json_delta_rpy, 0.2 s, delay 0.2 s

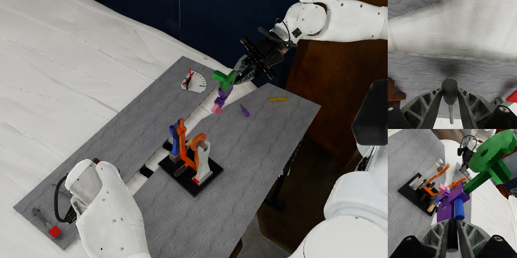R 410 -197 391, 37 76 -54, 68 18 71, 14. L 585 284 211, 46 1 -89, -7 100 -3, 18. Camera 108 450 1038, 36 -52 -78, -82 -57 0

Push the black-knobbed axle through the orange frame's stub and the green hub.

{"right": {"position": {"x": 2.9, "y": 21.8, "z": -37.9}, "rotation": {"roll": 6.1, "pitch": 0.3, "yaw": -2.9}, "grip": 0.00}, "left": {"position": {"x": -45.1, "y": -17.7, "z": 14.6}, "rotation": {"roll": -5.8, "pitch": 0.1, "yaw": -3.6}, "grip": 0.00}}
